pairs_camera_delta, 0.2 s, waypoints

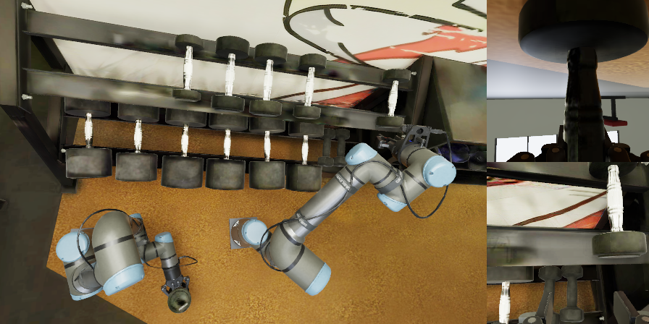R 531 -89 986, 6 -40 91, 99 10 -3, 57. L -300 647 1266, 23 97 10, 92 -25 31, 27. Camera 1530, 24 -27 -93

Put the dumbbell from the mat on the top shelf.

R: position x=+0 y=+0 z=+0 rotation rx=+0.0 ry=+0.2 rz=+0.0 grip=+1 | L: position x=+1 y=+0 z=-2 rotation rx=+0.1 ry=+0.2 rz=+0.0 grip=-9
